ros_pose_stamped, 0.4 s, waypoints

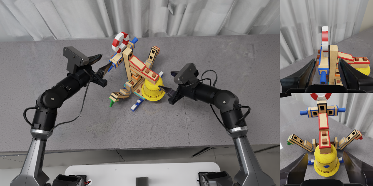R 342 -106 243, 59 66 -46, 75 -66 1, 69. L 394 120 311, 75 -60 -28, -63 -78 -1, 43. Camera -6 -8 888, 42 1 -91, -2 -100 -2
right_pose: {position: {x: 0.3420, y: -0.1061, z: 0.2431}, orientation: {x: -0.778, y: -0.353, z: -0.475, w: 0.209}}
right_gripper: {position: 0.0689}
left_pose: {position: {x: 0.3938, y: 0.1204, z: 0.3115}, orientation: {x: 0.754, y: -0.268, z: 0.567, w: 0.197}}
left_gripper: {position: 0.0428}

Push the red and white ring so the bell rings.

right_pose: {position: {x: 0.3426, y: -0.1067, z: 0.2441}, orientation: {x: -0.778, y: -0.350, z: -0.477, w: 0.212}}
right_gripper: {position: 0.0697}
left_pose: {position: {x: 0.3944, y: 0.1179, z: 0.3076}, orientation: {x: 0.757, y: -0.270, z: 0.561, w: 0.201}}
left_gripper: {position: 0.0990}
